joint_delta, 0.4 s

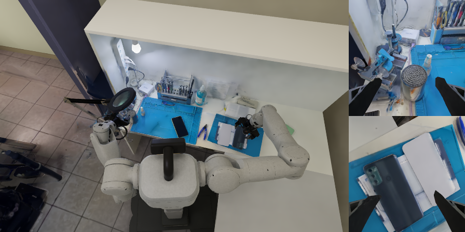R joints -127 5 105 -87 -9 -45 52, 338 -445 88, 7 24 -97, 72 66 22, 82. L joints 93 -82 -117 -119 27 51 -64, 465 294 163, 79 -23 -57, -29 -96 -2, 82. Camera -200 -25 1215, 52 0 -85, -4 -100 -2

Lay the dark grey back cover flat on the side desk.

R390619522476306479364500
